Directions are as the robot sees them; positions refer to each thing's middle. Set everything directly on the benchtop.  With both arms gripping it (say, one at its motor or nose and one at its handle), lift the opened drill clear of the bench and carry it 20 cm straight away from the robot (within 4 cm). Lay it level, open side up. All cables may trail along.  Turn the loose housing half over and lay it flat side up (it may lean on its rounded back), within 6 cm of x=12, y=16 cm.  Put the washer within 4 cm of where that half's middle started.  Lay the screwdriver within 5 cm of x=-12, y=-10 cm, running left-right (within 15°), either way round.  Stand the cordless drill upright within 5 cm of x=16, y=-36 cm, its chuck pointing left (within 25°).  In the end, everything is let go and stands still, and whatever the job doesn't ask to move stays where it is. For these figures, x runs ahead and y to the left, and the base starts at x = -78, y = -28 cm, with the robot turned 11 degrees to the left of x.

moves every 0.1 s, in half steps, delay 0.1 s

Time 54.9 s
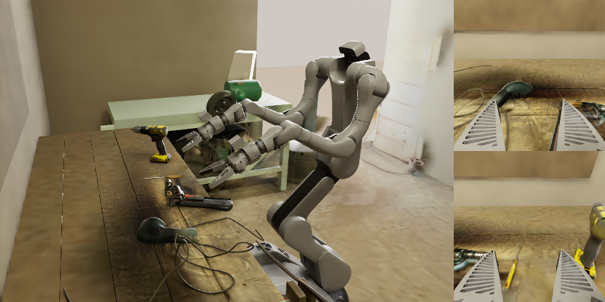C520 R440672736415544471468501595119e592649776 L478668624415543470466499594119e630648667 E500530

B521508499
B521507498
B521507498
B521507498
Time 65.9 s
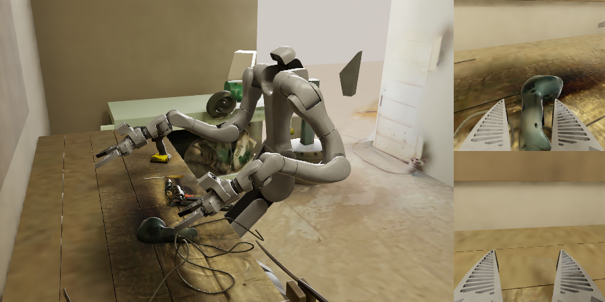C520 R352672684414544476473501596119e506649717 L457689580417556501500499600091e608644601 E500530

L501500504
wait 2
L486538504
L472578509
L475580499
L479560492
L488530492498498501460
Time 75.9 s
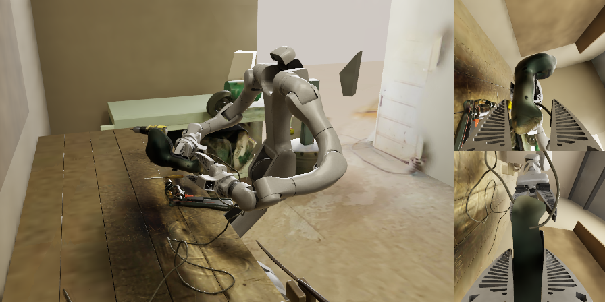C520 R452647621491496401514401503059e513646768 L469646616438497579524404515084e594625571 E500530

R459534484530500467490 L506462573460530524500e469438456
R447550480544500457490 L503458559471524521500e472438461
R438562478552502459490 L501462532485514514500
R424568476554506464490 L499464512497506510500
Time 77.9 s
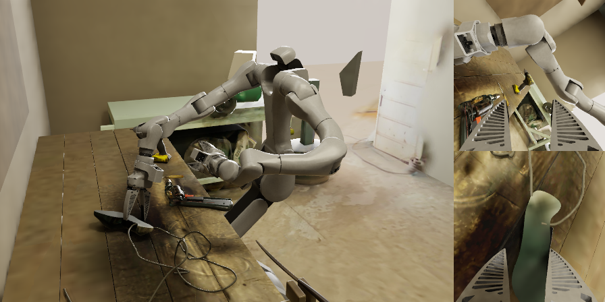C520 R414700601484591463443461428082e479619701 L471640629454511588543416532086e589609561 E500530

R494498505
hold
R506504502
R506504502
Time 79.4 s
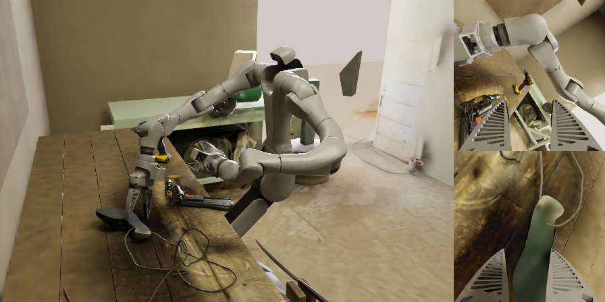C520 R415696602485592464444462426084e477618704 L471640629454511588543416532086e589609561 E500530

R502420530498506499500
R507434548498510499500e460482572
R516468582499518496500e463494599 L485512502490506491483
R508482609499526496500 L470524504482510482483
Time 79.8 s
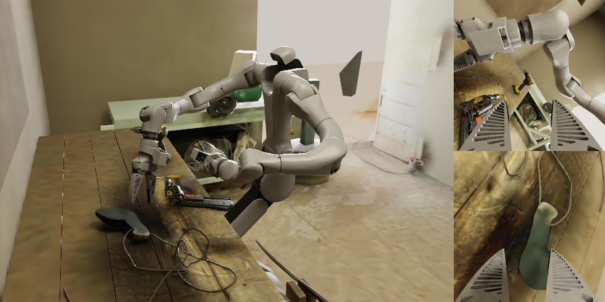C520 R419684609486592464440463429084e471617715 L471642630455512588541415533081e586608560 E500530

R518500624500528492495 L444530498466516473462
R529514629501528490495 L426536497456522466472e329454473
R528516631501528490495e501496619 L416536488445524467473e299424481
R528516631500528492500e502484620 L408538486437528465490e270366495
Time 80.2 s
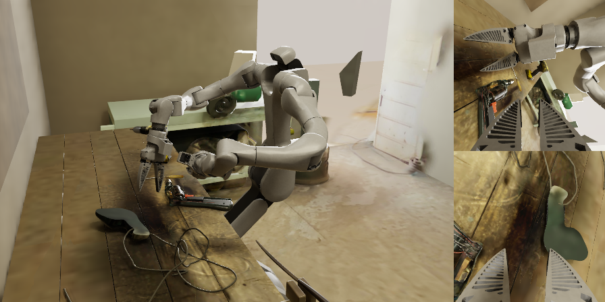C520 R424683632485593467426467441079e470619736 L465653632468535588528415544032e567602557 E500530

R516504632502528494500 L411548476425528465494e262324516
R519502628500528494500 L412560460411530468500e251288548
R527510629500528492500 L420574437396526470500e266278573
R533518630501528490500e538478605 L427584414385524475500e280282602
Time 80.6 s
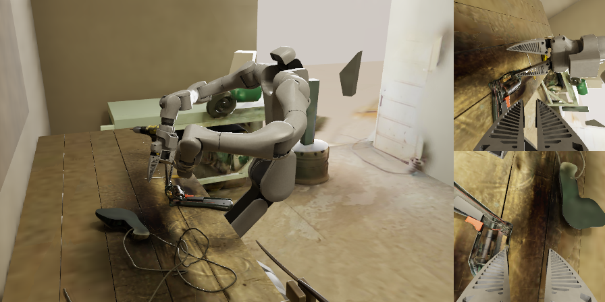C520 R430684660485594470414472457078e474616760 L456665638489559580520423560023e538588559 E500530

R533516630501528490494e542470604 L441590387374516482500e317298611
R521508635502528494494 L455588368370510489500e353318617
R517508607502524494500 L467580363378502498500e394354606
R521516585504518495500 L484578370389496501500e420396595
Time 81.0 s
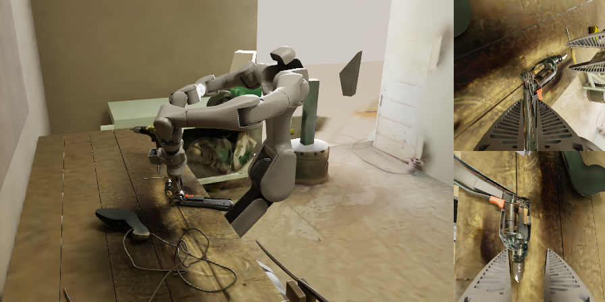C520 R435686681486595472407478471071e481613776 L453681631502589546519455587023e516571569 E500530

R510510545502510499500 L494582398416494503500e441446574
R503506518 L499582431441494504500e455488556
Re499490504 L492552483478500504500
Re499488504 L496540507
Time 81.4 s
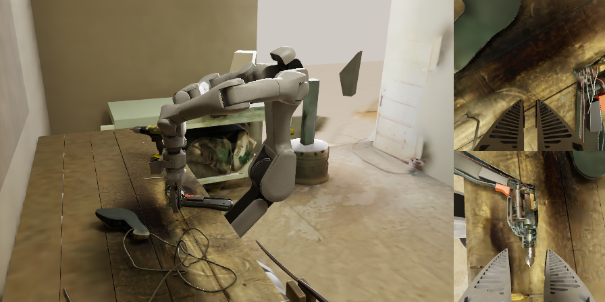C520 R438688689487596475405481476071e485612782 L452698615500600501516499599023e506563581 E500530

R491492502 L501526502
R494494500 L501508504
R496498501 L497500503
hold
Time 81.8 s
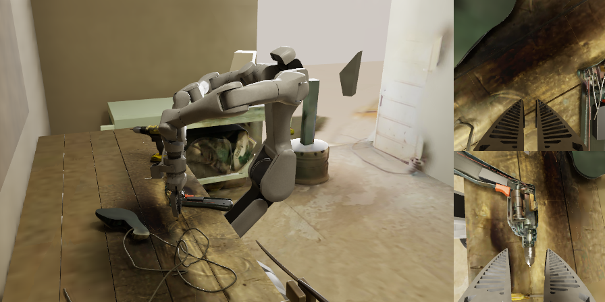C520 R437687689486596474405480477071e485611782 L453701615501600501516499599023e504566582 E500530

hold
L498498501
hold
hold
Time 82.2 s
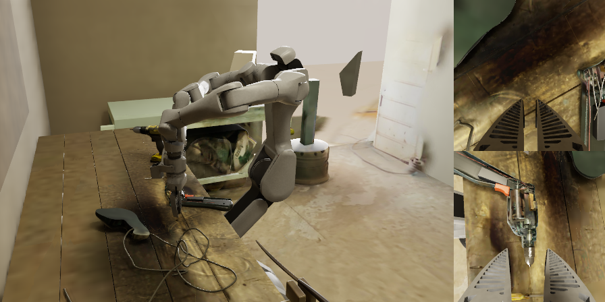C520 R437687689485596474405479477071e485611782 L453701615501600501516499599023e504566582 E500530

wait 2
L499510502
L499524502
L501528502
L501524502
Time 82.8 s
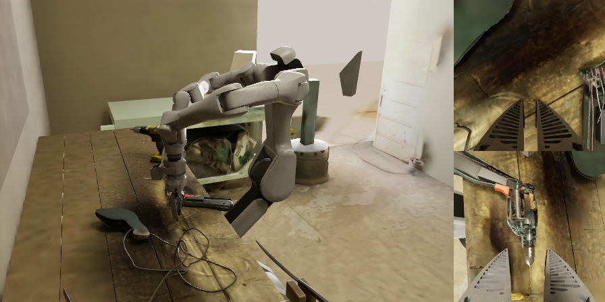C520 R437687689485596474405479477071e485610782 L452704615500600501517499599023e504567582 E500530

L499518502
L500514500
L500510500
L500506500
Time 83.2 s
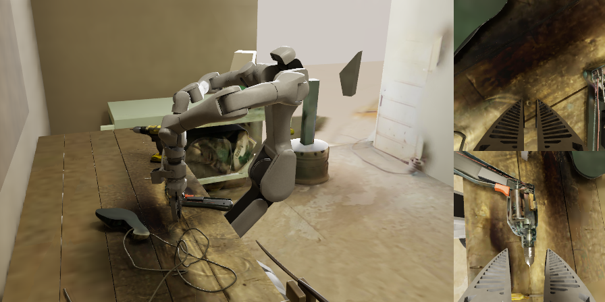C520 R437687689485596474405479477071e485610782 L452707615500600501517499599023e503569582 E500530

hold
hold
L500502500499500502486
L500502500499500502486
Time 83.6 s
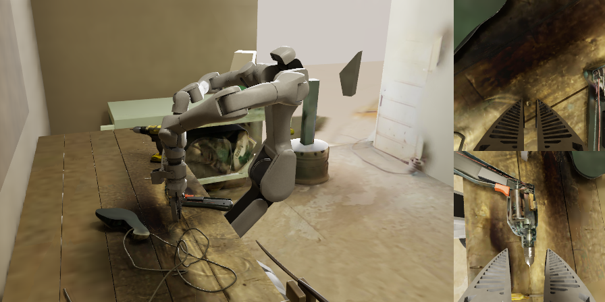C520 R437687689485596474405479477071e485610782 L452707615500600500517500599016e503569582 E500530

L501502502500500500494
hold
hold
hold
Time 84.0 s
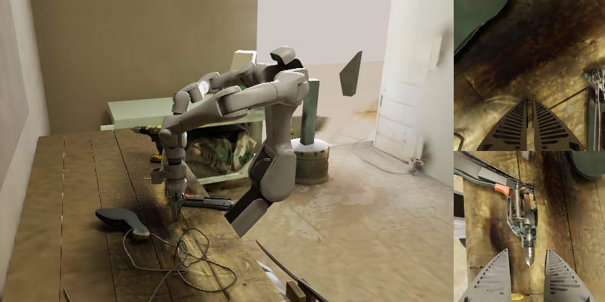C520 R437687689485596474405479477071e485610782 L452708616500600501517499599010e503569582 E500530

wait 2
L502492499
L502482499
L502458501
L500438500
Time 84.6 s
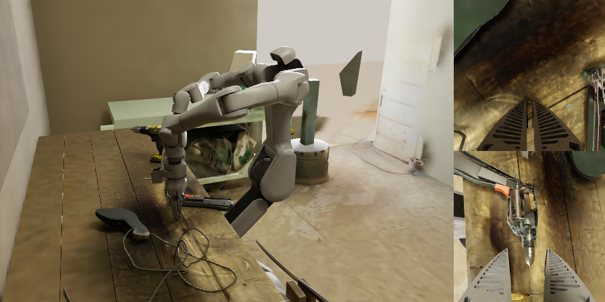C520 R437687689485596474405479477071e485610782 L453705616500600501517499599010e504568582 E500530

L496456499
L496480499
L500494500
L499496502
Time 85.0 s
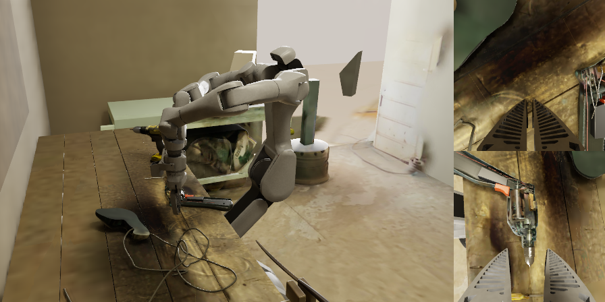C520 R437687689485596474405479477071e485610782 L452700615500600500517500599010e505565581 E500530

L501496502
L501496502
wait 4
L493498473500494500500
L487498446500490500500
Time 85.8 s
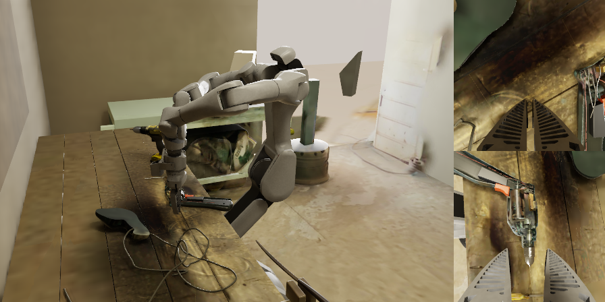C520 R437687689485596474405479477071e485610782 L452699615500600501516499599010e505564581 E500530

L476498405500480500500
L469498376500474500500
L471508377498476499500
L477518393500478500500
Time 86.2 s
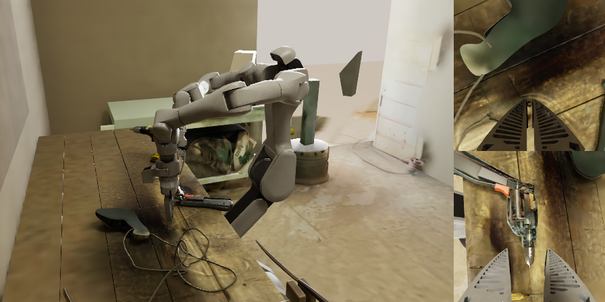C520 R437687689485596474405479477071e485610782 L447698596500600500503500600010e507565578 E500530

L490536443500488500500
L500552479
L501542502
L498526501
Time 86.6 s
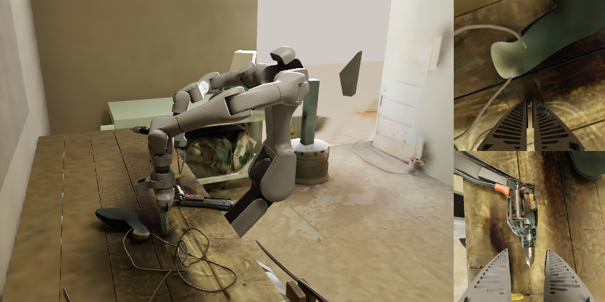C520 R437687689485596474405479477071e485610782 L445705586500600500496500600010e506569579 E500530

L496512501500498500521
L496506499500498500521
L498502501502500501513
Le499492504
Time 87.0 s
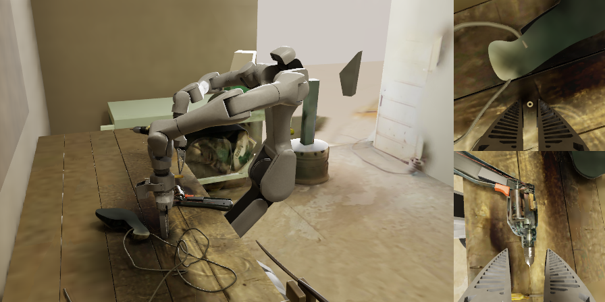C520 R437687689485596474405479477071e485610782 L445706586500600500496500600029e505571580 E500530

Le499492504
L494498500
L498500501
hold
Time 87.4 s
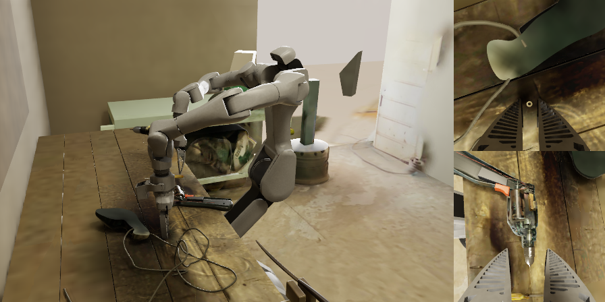C520 R437687689485596474405479477071e485610782 L445707586500600500496500600029e505570580 E500530

hold
hold
hold
hold
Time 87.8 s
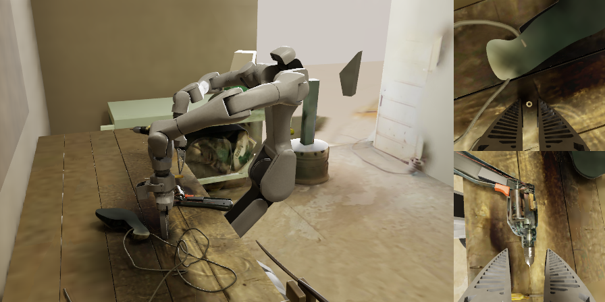C520 R437687689485596474405479477071e485610782 L445707586500600501496499600029e505570580 E500530

L500478500
L500456500
L504426501
L507406504498500501500
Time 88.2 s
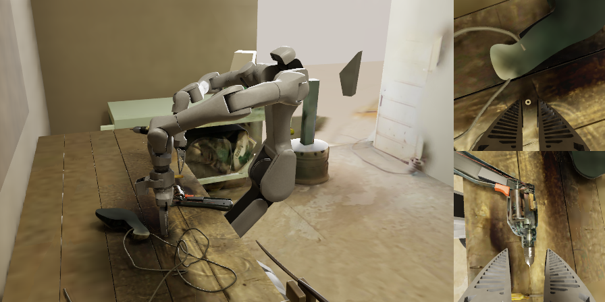C520 R437687689485596474405479477071e485610782 L445699587500600501496499600029e507565578 E500530

L519418528498502506510
L533440551499502510510
L551470584500502515520
L562486603499502516515
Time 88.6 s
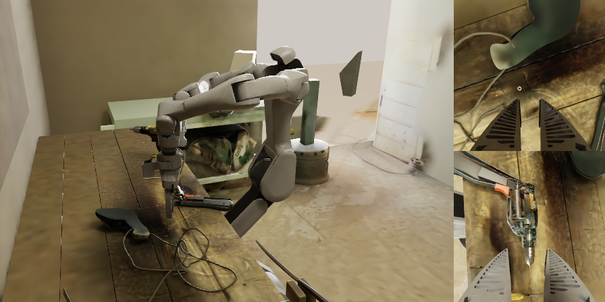C520 R437687689485596474405479477071e485610782 L450688595496600500497500600040e514557573 E500530

L570496616501504517522
L570498616501504517516e532484482
L570498616501504517523e514486496
L560492615500504521516
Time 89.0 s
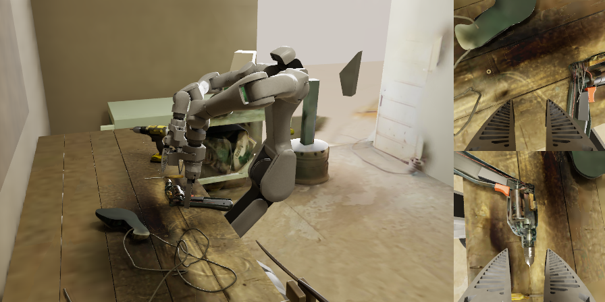C520 R437687689485596474405479477071e485610782 L465688618485599501500499600067e522555567 E500530

L566496617499504518523
L577504620499504516516e441504545
L565506600500504513516e428484567
L545500574501504511509
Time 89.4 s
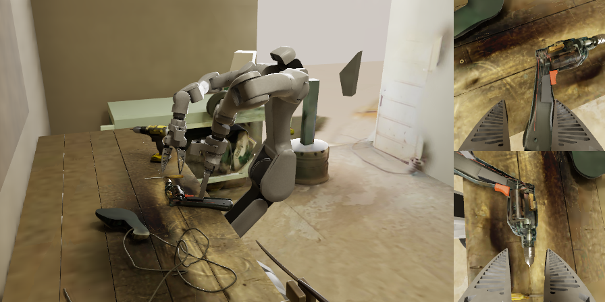C520 R437687689485596474405479477071e485610782 L477688640472596501501499600093e517556571 E500530

L517496536500504506505
L507498512e485486523
Le494490513
hold
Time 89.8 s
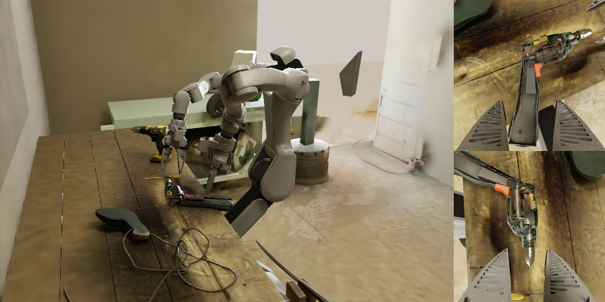C520 R437687689485596474405479477071e485611782 L481687647469595502503499600099e510553579 E500530

hold
hold
R496530493 L490530499
R489558486 L480558498
R490570483 L479570502e459526542
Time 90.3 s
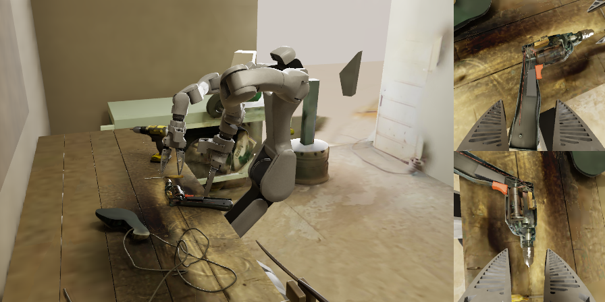C520 R435692688485596475405479478071e485613781 L479692647468595502503499600099e508554582 E500530

R493566481 L480566503e458518550
R497554482 L480548503
R498542485 L487540502
R501524490498498499494 L495524503500502500494e484506527
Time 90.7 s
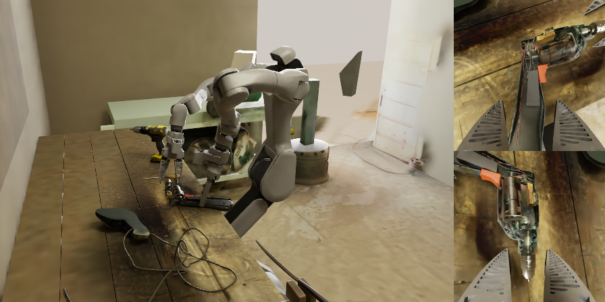C520 R433703686485596475405479478071e486617778 L475703647469595502503499600099e502558588 E500530

R502510494500498500494 L501510502500500500494e489496522
R502504499500498500488 L498498501498500501488
R502502499500500500488 L498498499500500500488
R501500498500500500488 L500500500500500500488
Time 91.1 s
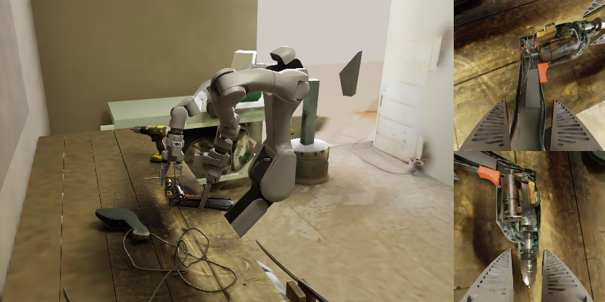C520 R434704685485596474405479477057e486618778 L475704647469595501503500600085e500559591 E500530

R501500498500500500488 L500500500500500500488
R500500500500500500488 L502500501500500500488
R500500500500500500488 L500500500500500500488
R500500500500500500488 L500500500500500500488
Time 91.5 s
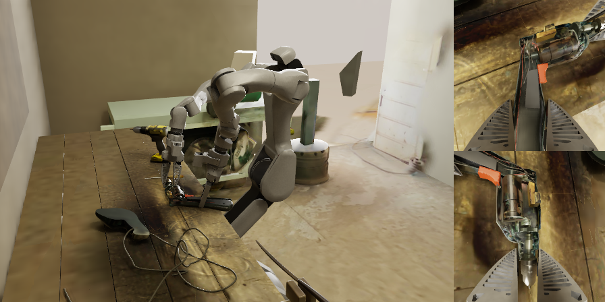C520 R434704685485596474405479477035e486618778 L475704647469595501503500600063e500558590 E500530

R500500500500500500488 L501500502500502500488
R500500500500500500494 L501500502500500500494
R500500500500500500494 L501500502500500500494
R500478500500500500494 L500478500500500500494
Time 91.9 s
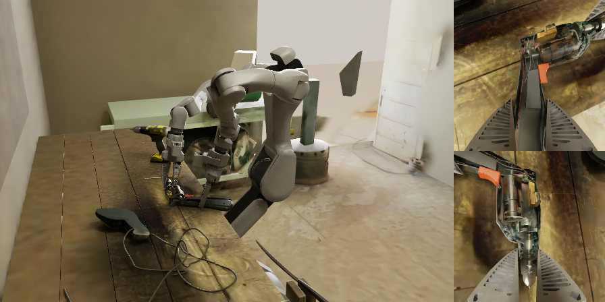C520 R434704685486596474405479477034e485618778 L475704647469595501503500600063e501557590 E500530

R500456500500500500504 L500456500500500500504
R494438500 L496440501
R492436500 L492436500e522422519
R492458500 L494460500e512440522
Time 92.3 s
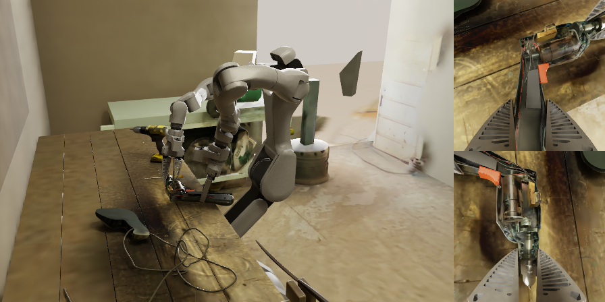C520 R435697685487596475405481476034e484616778 L476697647470595501503499600063e503552589 E500530

R490480499 L488480499
R494492500 L494494500
R496494501 L496496501
R496494501 L496496501
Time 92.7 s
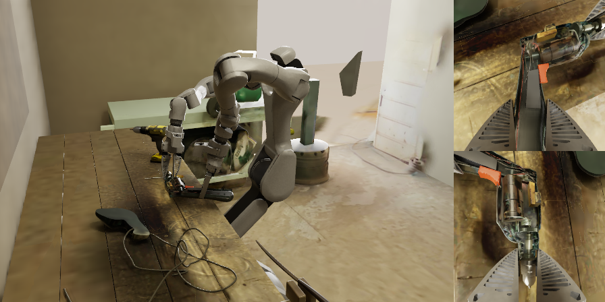C520 R434694685486596474405480477034e483614778 L476693647469595501503500600063e504546592 E500530

R496494501 L496496501
R498496499
hold
hold
hold
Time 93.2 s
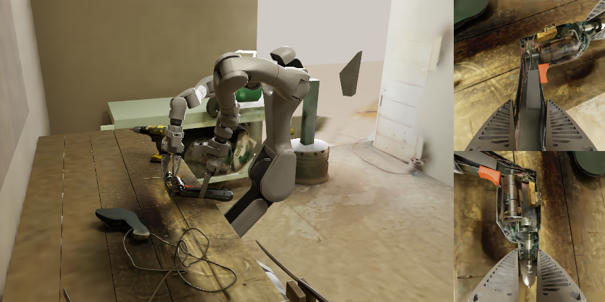C520 R434693685486596475405480477034e483614778 L475693647469595501503500600063e504546592 E500530

R479500494 L480500496
R462500489 L463500491
R433498480 L434500483
R414498475 L415498477e502480515
R402496471 L403498474e499486516
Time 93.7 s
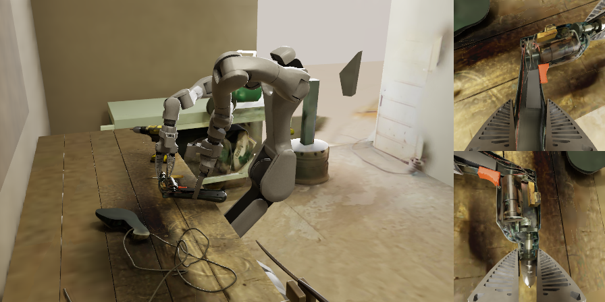C520 R425693683486596475405480478034e480614774 L466693645469595502503499600063e505545592 E500530

R403496470 L404498472
R405498470 L406498473
R406500473e460480438 L407500475
R406500473e461476434 L409502476
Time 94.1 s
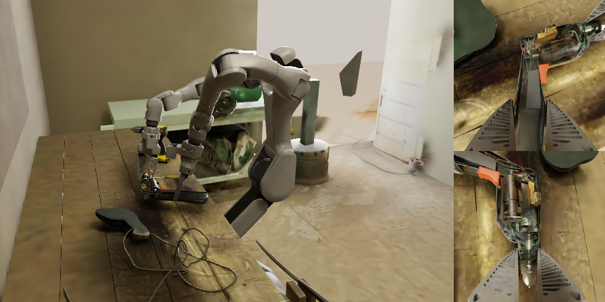C520 R406694678486596474405480478034e472613762 L447693640468595501503500600062e503544595 E500530

R403492470 L409504476e484532504
R420508473 L426520481e480544503
R440528476 L449540483
R473544486 L479554492
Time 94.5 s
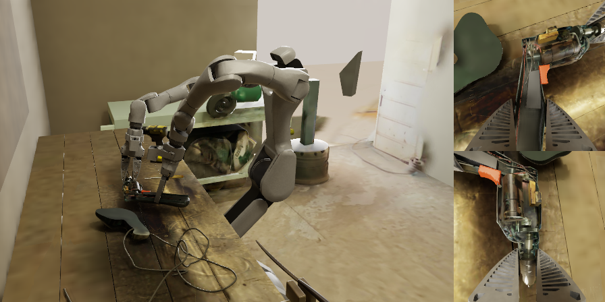C520 R389695674486596474405480478033e467611750 L429694635468595501503500600062e500549597 E500530

R490550491 L496556499
R503542497 L509544505
R504528499e501500496 L509528505
R502514499500498500538e498492501 L505514504501502498540
